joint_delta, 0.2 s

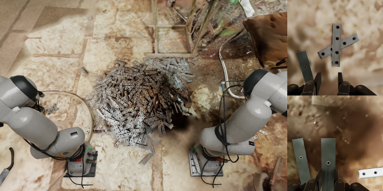R joints -11 14 -42 -151 29 160 -40, 228 -778 56, 2 -1 -100, -63 -78 0, 23. L joints 19 8 28 -149 -10 156 76, 286 753 82, 1 0 -100, -35 -94 0, 32. Camera -155 -16 1214, 44 1 -90, 0 -100 -1

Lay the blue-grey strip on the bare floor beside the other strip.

R480510518507511501461477 L491494501492516505487499
